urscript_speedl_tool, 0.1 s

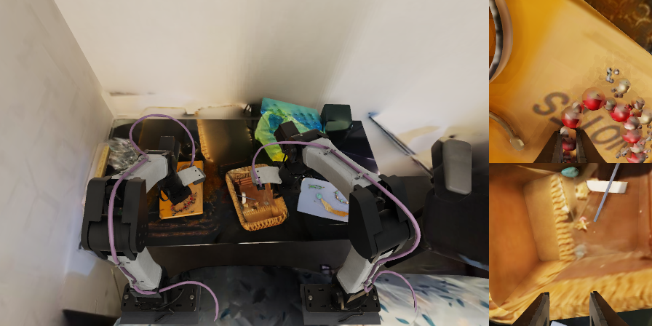R 103 787 373, -29 95 -9, -13 5 99, 25. L -196 859 390, 7 100 6, 63 0 -78, 8. Camera 893, 1 86 52, 100 -1 0

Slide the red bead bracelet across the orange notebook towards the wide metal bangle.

speedl(in_tool([0.052, 0.008, 0.091, 0.05, 0.04, -0.26]), a=5) # right
rq_move(182) # right
speedl(in_tool([-0.003, -0.002, 0.000, 0.00, 0.00, 0.00]), a=5) # left
rq_move(255) # left
